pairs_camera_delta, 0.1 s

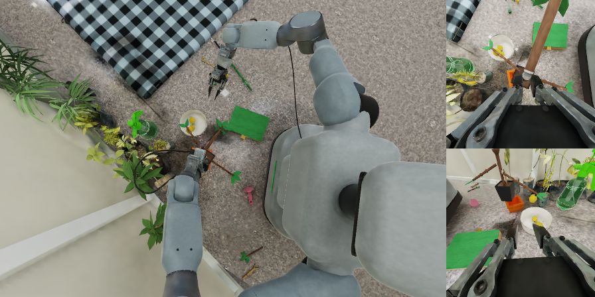R -56 -266 1068, -34 81 47, -92 -40 3, 33. L -92 31 936, 12 -35 93, 96 27 -3, 14. Camera 1251, -1 -6 -100

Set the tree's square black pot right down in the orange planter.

R: position x=+0 y=+0 z=+0 rotation rx=+0.0 ry=+0.0 rz=+0.1 grip=-1 | L: position x=-10 y=+0 z=+0 rotation rx=+0.1 ry=+0.1 rz=+8.5 grip=-14
